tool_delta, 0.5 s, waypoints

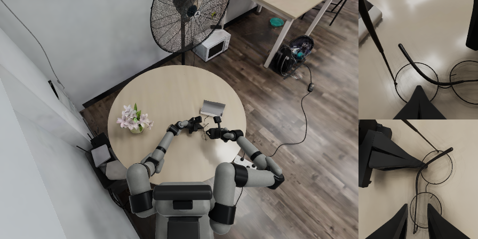R 169 1143 536, -53 73 42, 85 45 29, 22. L 131 1186 593, 86 51 4, 4 1 -100, 0. Camera 1201, -2 87 49, 100 2 0

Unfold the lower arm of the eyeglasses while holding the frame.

R498500514497499502499 L500502502498499499500
